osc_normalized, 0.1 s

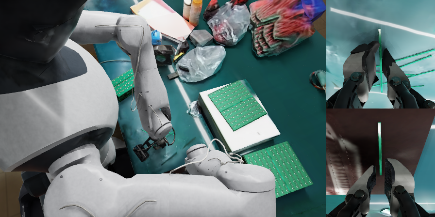R 299 -247 17, 0 0 -100, 14 99 0, 11. L 236 -49 11, 0 1 -100, -17 99 1, 3. Camera 105 -336 968, 22 40 -89, 88 -48 0

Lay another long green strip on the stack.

[0.000, 0.000, 0.000, 0.000, 0.000, 0.000, 0.83, -0.004, -0.005, 0.003, -0.002, 0.002, -0.004, 1.00]
